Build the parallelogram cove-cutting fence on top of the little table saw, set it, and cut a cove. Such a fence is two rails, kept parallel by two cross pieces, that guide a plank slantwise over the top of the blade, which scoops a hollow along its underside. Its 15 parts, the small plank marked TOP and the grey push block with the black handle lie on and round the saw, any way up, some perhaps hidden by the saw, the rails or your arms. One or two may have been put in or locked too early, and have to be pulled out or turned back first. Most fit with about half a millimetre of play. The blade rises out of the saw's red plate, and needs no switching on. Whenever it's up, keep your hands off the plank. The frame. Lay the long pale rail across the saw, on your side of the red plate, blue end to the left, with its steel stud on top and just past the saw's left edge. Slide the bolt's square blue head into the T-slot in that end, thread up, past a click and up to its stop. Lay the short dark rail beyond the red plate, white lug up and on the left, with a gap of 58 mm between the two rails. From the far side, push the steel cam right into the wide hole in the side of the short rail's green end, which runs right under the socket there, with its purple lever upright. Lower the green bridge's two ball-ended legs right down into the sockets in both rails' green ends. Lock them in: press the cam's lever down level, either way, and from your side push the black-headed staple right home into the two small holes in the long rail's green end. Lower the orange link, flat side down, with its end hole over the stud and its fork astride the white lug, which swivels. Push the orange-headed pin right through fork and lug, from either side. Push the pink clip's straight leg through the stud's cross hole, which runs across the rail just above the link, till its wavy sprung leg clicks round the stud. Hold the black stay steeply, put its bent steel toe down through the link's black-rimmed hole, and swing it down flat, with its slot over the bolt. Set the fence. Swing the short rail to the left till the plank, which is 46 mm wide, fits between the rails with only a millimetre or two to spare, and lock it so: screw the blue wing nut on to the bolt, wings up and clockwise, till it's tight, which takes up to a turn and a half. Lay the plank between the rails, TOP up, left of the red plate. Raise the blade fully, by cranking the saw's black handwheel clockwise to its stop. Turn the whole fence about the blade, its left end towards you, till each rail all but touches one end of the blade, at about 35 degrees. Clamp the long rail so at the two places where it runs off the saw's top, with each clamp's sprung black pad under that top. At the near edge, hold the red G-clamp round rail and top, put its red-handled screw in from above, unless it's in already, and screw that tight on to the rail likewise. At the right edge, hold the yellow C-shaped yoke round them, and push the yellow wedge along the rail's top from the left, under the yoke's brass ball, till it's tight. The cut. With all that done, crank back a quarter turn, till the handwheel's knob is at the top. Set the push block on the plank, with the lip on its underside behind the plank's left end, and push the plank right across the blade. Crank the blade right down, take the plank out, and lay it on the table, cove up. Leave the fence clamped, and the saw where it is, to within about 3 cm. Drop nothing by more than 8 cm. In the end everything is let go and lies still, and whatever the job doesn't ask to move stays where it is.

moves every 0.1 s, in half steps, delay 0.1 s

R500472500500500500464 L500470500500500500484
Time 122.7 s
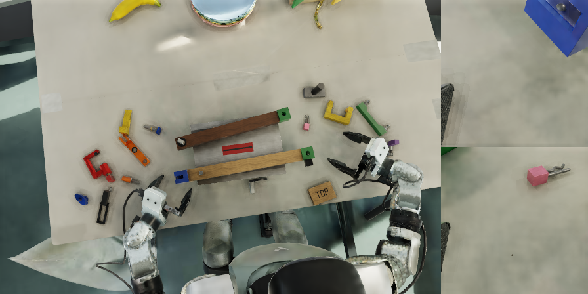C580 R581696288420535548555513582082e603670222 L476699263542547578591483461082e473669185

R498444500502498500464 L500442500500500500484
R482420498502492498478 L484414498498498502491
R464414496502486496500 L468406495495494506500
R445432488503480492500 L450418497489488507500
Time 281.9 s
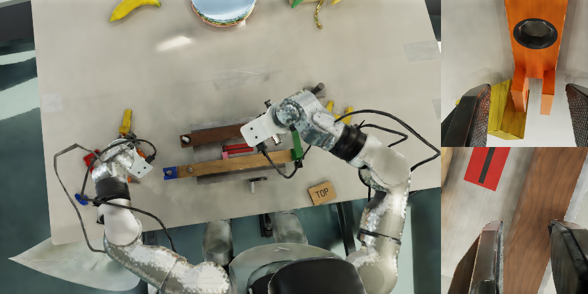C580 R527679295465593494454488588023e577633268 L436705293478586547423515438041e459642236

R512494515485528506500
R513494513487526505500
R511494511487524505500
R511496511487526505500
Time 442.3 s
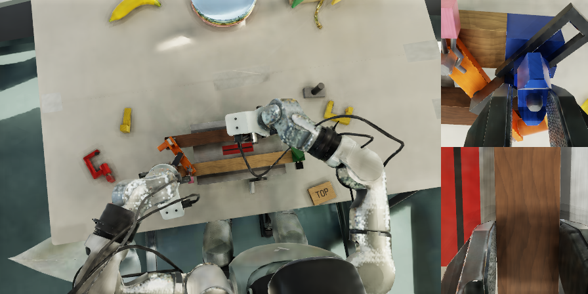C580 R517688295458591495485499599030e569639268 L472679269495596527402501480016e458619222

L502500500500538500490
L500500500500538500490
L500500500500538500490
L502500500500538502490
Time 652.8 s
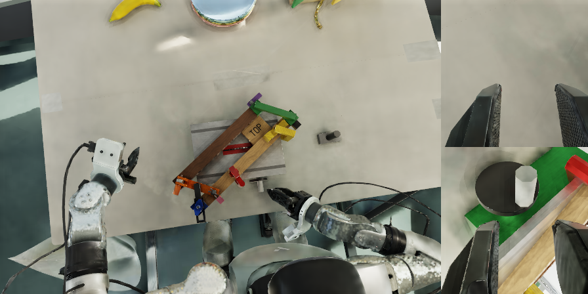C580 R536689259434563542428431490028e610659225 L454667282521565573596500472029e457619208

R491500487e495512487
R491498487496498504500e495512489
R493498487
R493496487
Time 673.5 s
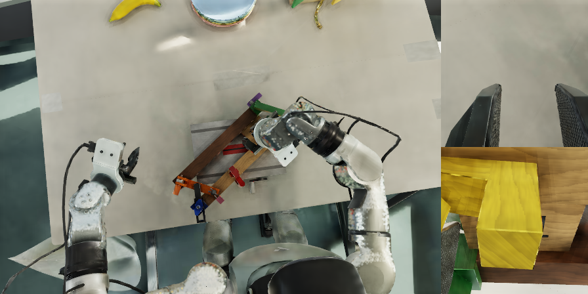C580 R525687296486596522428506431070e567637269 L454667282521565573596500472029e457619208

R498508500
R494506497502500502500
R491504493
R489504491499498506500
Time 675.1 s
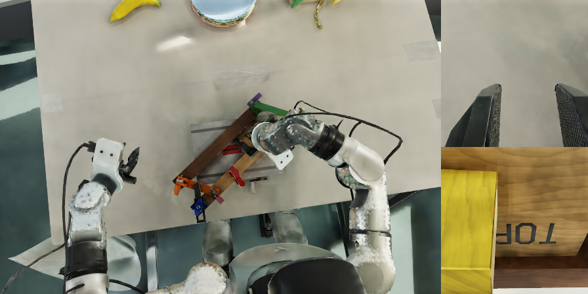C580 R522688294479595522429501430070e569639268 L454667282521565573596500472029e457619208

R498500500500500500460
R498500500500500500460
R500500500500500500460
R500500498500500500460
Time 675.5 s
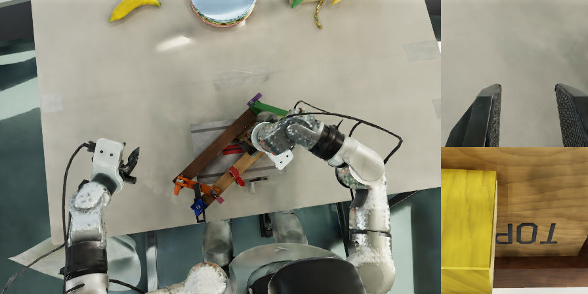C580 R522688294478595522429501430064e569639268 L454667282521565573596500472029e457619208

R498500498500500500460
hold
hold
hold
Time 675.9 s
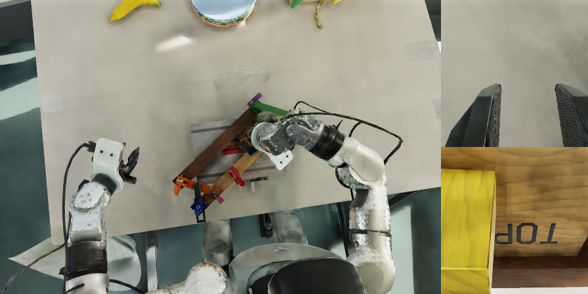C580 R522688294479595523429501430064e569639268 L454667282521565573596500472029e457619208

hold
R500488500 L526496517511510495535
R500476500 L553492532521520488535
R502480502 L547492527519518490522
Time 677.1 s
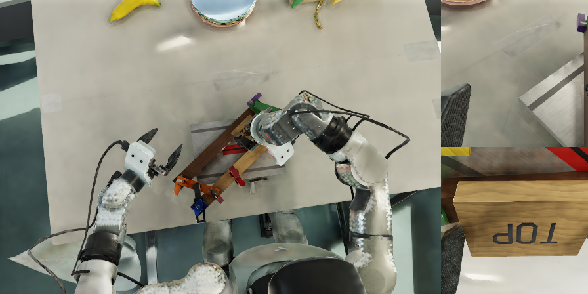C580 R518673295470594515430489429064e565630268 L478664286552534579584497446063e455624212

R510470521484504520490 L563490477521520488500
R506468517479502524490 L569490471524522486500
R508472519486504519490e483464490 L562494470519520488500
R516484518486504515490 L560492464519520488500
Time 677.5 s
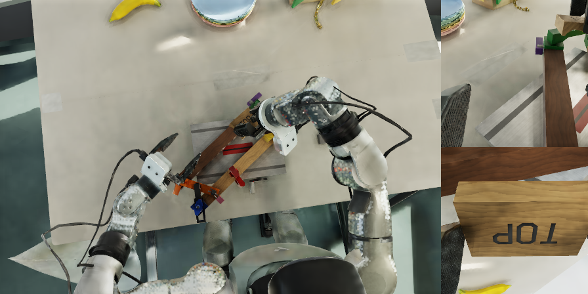C580 R517667297455589504433469432064e563625267 L488662282563519575577499436063e454628213

R513490509482504518490 L565492457521520488500
R513490511484504518490 L567492453521520488500
R513490509484504518490 L566490445519520488500
R512492505484504518490 L565492439519520488500
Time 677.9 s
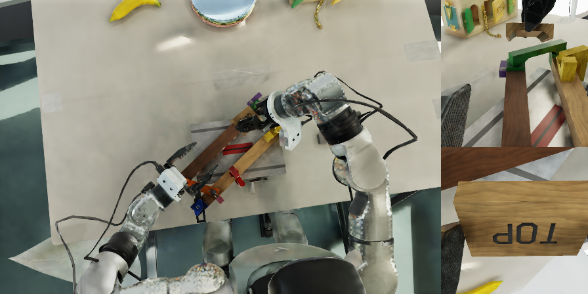C580 R517664298443582494438452437064e561623267 L498661276571506570570503429063e454632214

R514494503484504518490 L568492433519522488500
R512496505491504511490 L548492451513516491500
R514500502489504513490 L555490474509512493500
R514502498486504517490 L571490492507510493500
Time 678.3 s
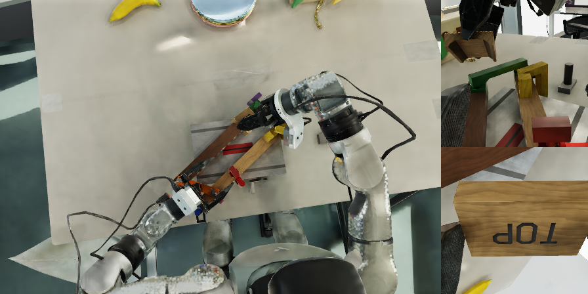C580 R517662297434574486445439443064e561624267 L507660268577496563563508423063e453635214

R513502493484504518490 L577492494505512492500
R505496488481502526490 L547494493502508496500
R504494484476502532490 L521498492
R506492483472500535490 L511498493
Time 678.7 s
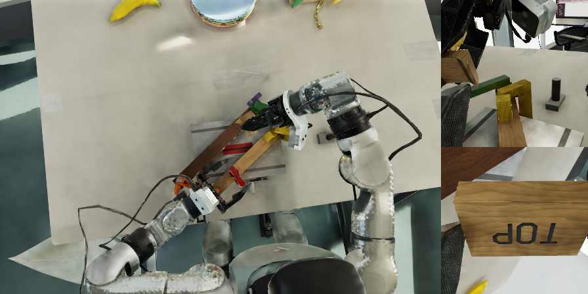C580 R519663295425563480452427451064e566627268 L516659268579492560561508421063e453640217

R506490481472500537490 L509496493
R510492479474502535490 L509496493
R511492473474502535490 L509496493
R504480462474500539490 L507498495
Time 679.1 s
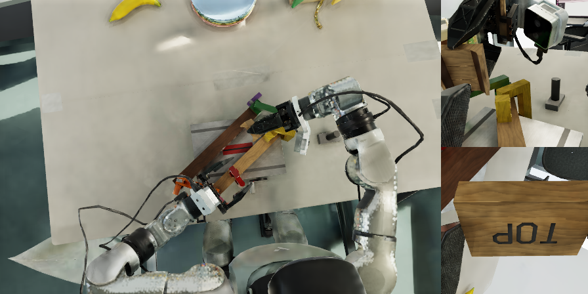C580 R521663292413540472469411467064e572632268 L517659268580492560561508421063e453640217

R503478456474498539490e555522490 L505498494
R505474450474500537490e560518484 L502500496
R503478450476500532490
R503482454479500526490
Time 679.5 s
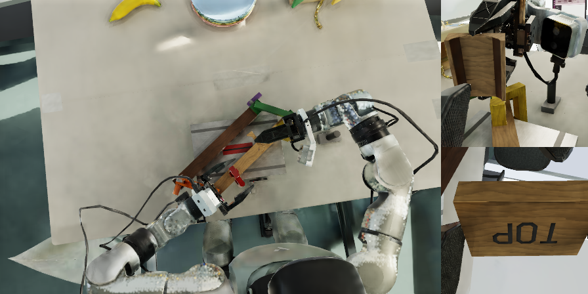C580 R523660284407516468490402482064e582637266 L518659267580491559560508420063e453640217

R500480462485498523490
R501480472490500519490
R502484480490500515490
R502484484493500513490
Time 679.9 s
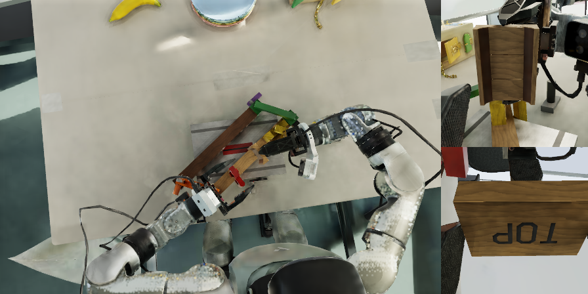C580 R523659278406502467501400492064e588640263 L518659267580491559560508420063e453640217

R503486486493502511490
R505488487493502511490
R503488486493502511490
R503490490495502510490
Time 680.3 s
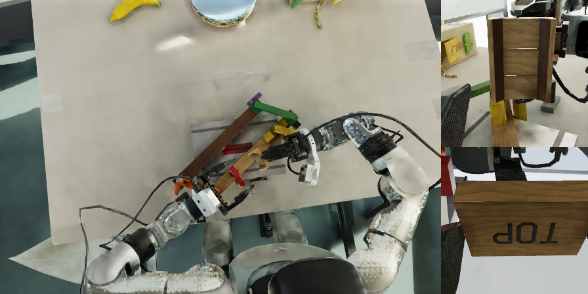C580 R524658275406495467507400496064e591642262 L518659267580491559560508420063e453640217

R502492496497502506490
R502494500
R502494502
R502494502
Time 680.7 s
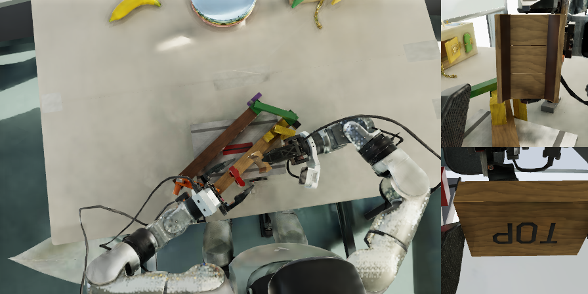C580 R524657274406492467509400498064e592642261 L517659267580491559560508420063e453640217

R502496502
R502496502
hold
hold
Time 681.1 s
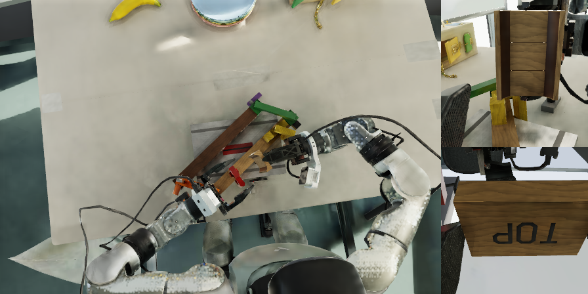C580 R524656274406491467510401498064e592642261 L517659267580491559560508420063e453640217

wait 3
L511498507
L520496516
L528496519502498500500
L524494519
L519494514
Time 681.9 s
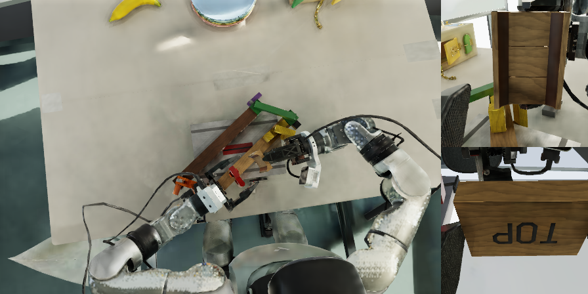C580 R524656274406491468510401498064e592642261 L521659269580491560560507421063e454642219

L517494512
L515494512
L515492512
L515492512
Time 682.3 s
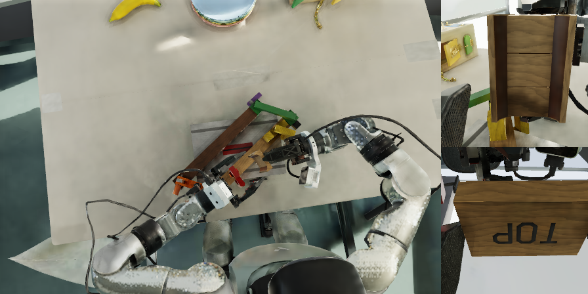C580 R524656274406491468510401498064e592642261 L523659271580491560560508421063e454644221

L515492512
L511494509
L507494507
L504492504
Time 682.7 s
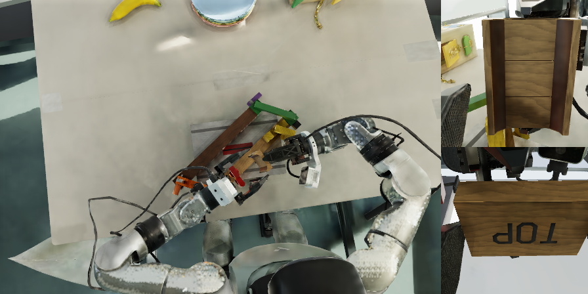C580 R524656274406491468510401498064e592642261 L525659272580491560560508421063e455645223

L502492504
L502492502
L502492502
L502494502
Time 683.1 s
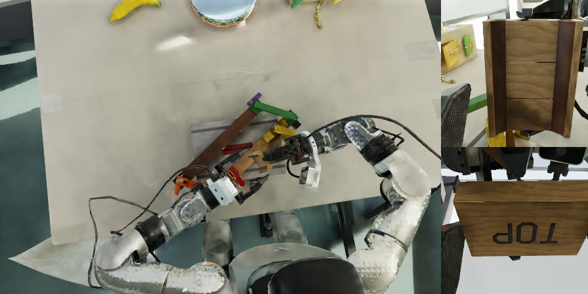C580 R524656274406491468510401498064e592642261 L526658273580491560561509421063e455645223

L500496502
hold
hold
L502500500500500500460
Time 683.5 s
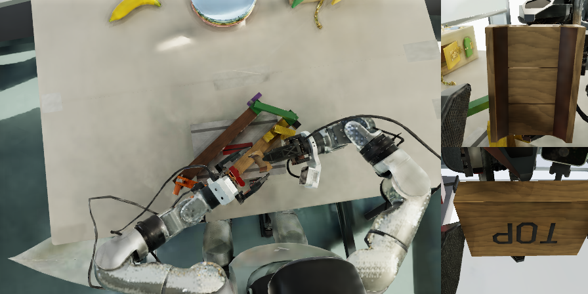C580 R524656274406491468510401498064e592642261 L526658273579491560561509421063e455645223

L500500500500500500460
L500500500500500500460
L500500500500500500460
L500500500500500500460
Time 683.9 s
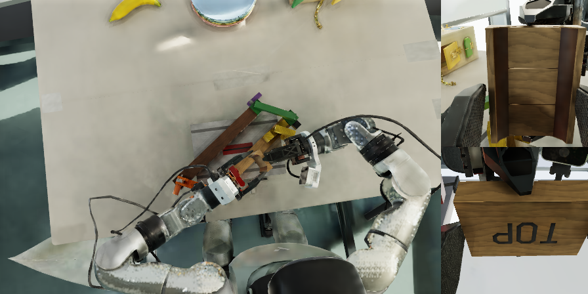C580 R524656274406491468510401498064e592642261 L526658273579491560561509421046e455645223

L500500500500500500460
hold
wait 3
R500500500500500500514
R500500500500500500512
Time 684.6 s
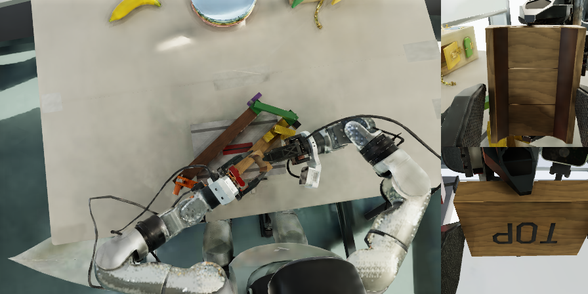C580 R524656274406491468510401498064e592642261 L526658273579491560561509421046e455645223

R500500500500500500509
hold
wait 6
R527504509
R556506520
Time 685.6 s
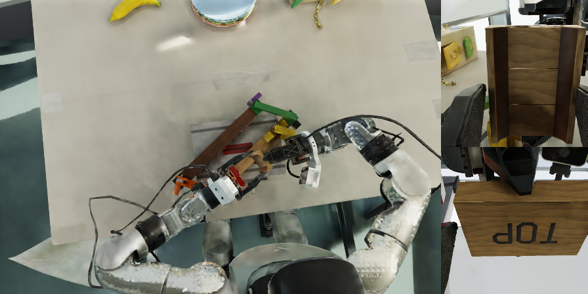C580 R525656274406491467511401498074e592642261 L526658273579491560561509421046e455645223

R548510517
R552514520499508490500
R562514525497518488500
R556512524497518488500
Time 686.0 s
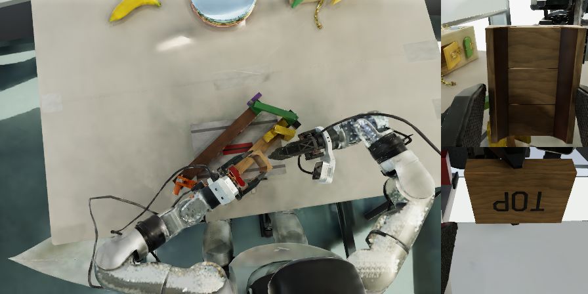C580 R534657278405492471509400498074e594641260 L526658273579491560561509421046e455645223

R548514523496520485500 L478506520491498511490
R549516527494526481500 L456514537482498520490
R542514525496524485500 L456514537482496520490
R542512525494526485500 L451518541478496520490
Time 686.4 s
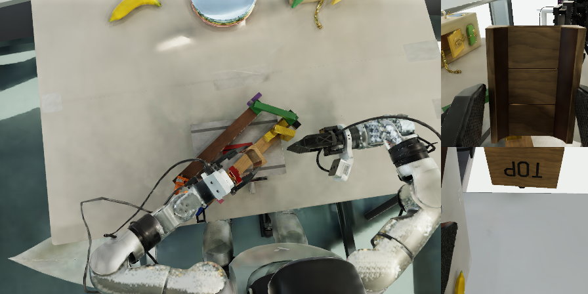C580 R543658283401500485500400498074e599639256 L521659276579500561560509421046e454641222

R547514527494530483500 L445520544477496524490
R540512522495526487500 L449516541482496518490
R542514525493528487500 L448516535480496520490
R551516532494532483500 L438514536475496525490
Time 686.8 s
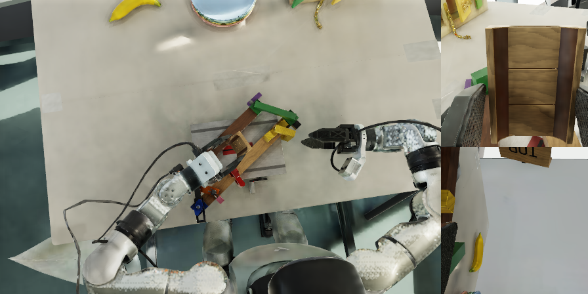C580 R550660287400508501492400501074e603636252 L514662282578517560560507420046e454635221

R564516539492540479500 L426510536472494533490
R566518541492542479500 L424512532470492533490
R566516541494542479500 L425510524470492533490
R566516541494542479500 L423506520471492531490
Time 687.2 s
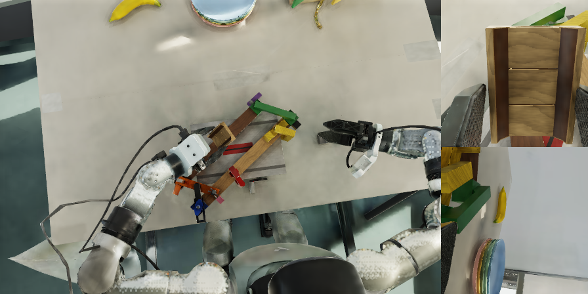C580 R561662294405521524481402507074e606634248 L503664287572541556559506419046e454630221

R568516542494542479500 L422502518472492531490
R568516542494542479500 L422502516472492533490
R544512525495528487500 L422506514472492535490
R521506512496514496500 L420506514472492535490
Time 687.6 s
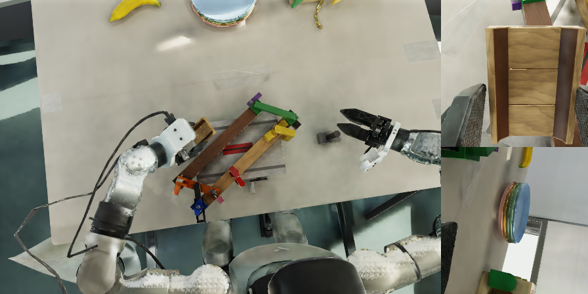C580 R572664300417532545471405515074e608631244 L492664289562563547559503419046e455627223

R506506503 L418514511472490535490
R504506500 L417520507474490535490
R504506500 L420542499472490535490
R504506498 L422552496474490533490
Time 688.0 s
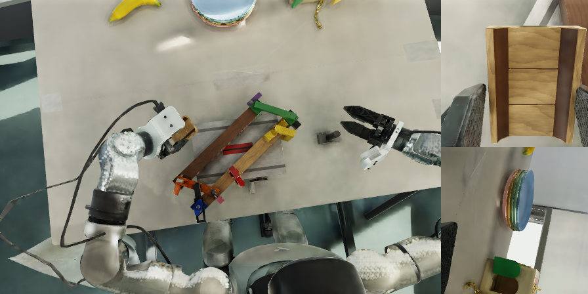C580 R573664301418533547471406517074e609631243 L480667290547581536560501420046e457627229

R502504498 L444540496483492524490
L452544495488494521490
L461556490490496519490
L461566488488496519490
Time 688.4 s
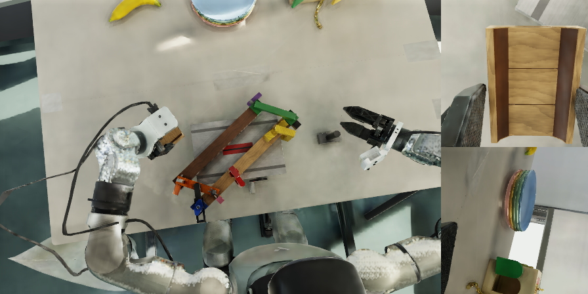C580 R573664301419534547471406518074e609631243 L472676288534590526561500421046e458628232

L461568488490496519490
L461566488490496519490
L461562488492496517490
L470540495495496513490
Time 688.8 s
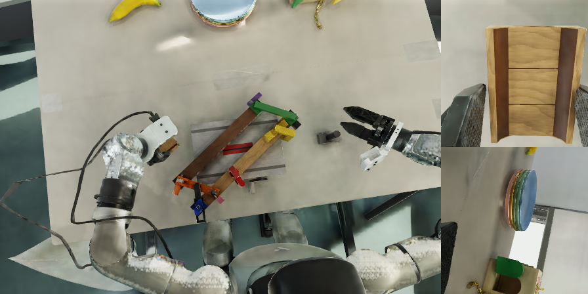C580 R573665301419534547471406518074e609631243 L467689284525595518562499421046e458632233

L472532497497496512490
L474530497497496512490
L474532495495496512490
L476526497497498510490
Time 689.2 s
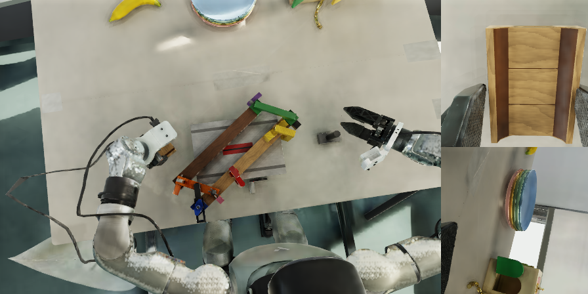C580 R574665301419534547471406518074e609631243 L464696282520597514562499422046e458634234

L476520499499498510490
L478516500499498508490
L482514500499498508490
L482514500499496508490
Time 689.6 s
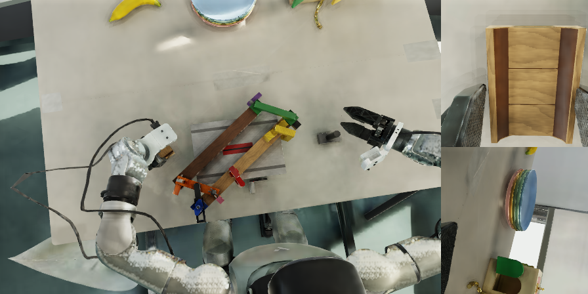C580 R574665301419534547471406518074e609631243 L463700281517598512562499422046e458636235

L480514500499496508490
L482512500497496506490
L482506500499498506490
L486502500
